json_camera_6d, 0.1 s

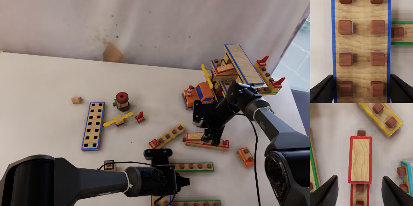R 176 103 730, -26 57 78, 15 -77 62, 49. L 19 258 669, 0 38 92, 100 -1 0, 63. Camera 733, 0 -61 -79
{"right": {"position": [0.176, 0.103, 0.730], "rotation": [-0.954, -0.278, -0.111, 0.153, -0.771, 0.618], "gripper": 0.049}, "left": {"position": [0.019, 0.258, 0.669], "rotation": [-0.007, -0.924, 0.381, 1.000, -0.007, 0.000], "gripper": 0.063}}

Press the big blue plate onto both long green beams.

{"right": {"position": [0.176, 0.103, 0.730], "rotation": [-0.954, -0.277, -0.111, 0.152, -0.771, 0.618], "gripper": 0.050}, "left": {"position": [0.018, 0.256, 0.659], "rotation": [-0.007, -0.924, 0.381, 1.000, -0.008, 0.000], "gripper": 0.022}}
